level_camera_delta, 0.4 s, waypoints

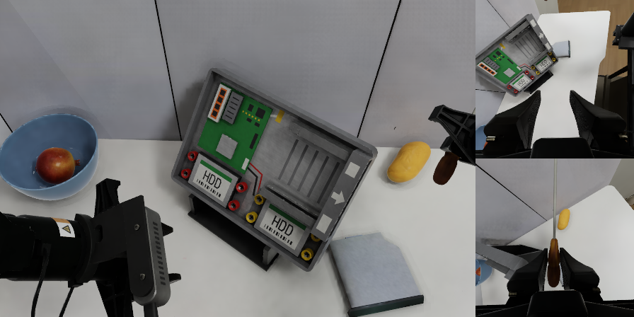R 313 498 396, -7 81 58, 84 37 -41, 20. L -96 474 220, 57 76 31, 23 22 -95, 51. Camera 774, -2 79 61, 100 2 0

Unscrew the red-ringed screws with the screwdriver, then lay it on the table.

R392367467518508552480 L500500500500500500501
